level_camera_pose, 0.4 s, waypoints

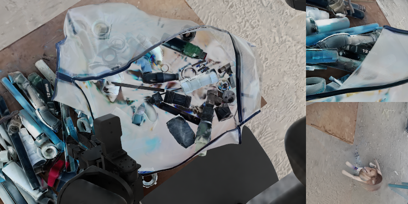R 321 729 442, -62 58 53, 66 2 75, 105. L -194 896 86, -60 67 43, 80 47 38, 19. Camera 970, 0 98 20, 100 0 0
R580682361438558553566502575105 L451724272440567543580547538019

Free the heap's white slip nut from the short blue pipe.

L452725271440567543580547538007
